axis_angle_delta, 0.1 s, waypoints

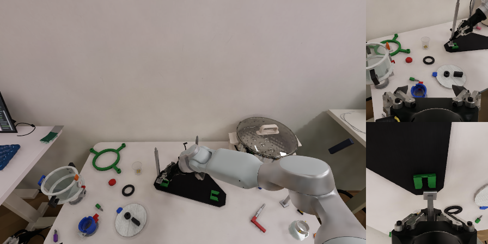R 582 129 70, 18 68 -71, -95 32 6, 12. L 269 409 223, 70 -30 -65, -39 -92 0, 90. Camera 100 -9 833, 76 2 -65, 2 -100 -1

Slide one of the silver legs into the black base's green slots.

right position: 0.8 0.9 -1.1; rotation: -0.11 -0.71 0.70 4.7; gripper: 0.0
left position: 0.0 0.0 0.0; rotation: -0.09 -0.06 0.99 0.4
